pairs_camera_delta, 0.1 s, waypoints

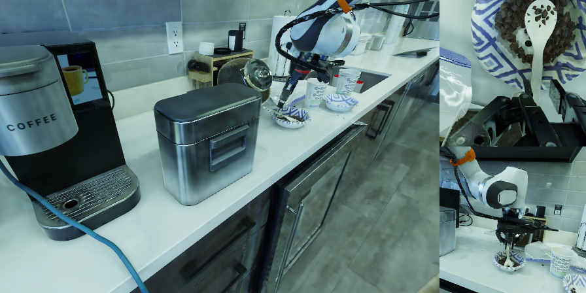R 230 -162 858, -26 71 65, -43 52 -74, 27. Camera 401, 2 -84 -54

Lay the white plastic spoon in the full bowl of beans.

position x=+24 y=-38 z=-64 rotation rx=+0.0 ry=+0.6 rz=-0.1 grip=+44
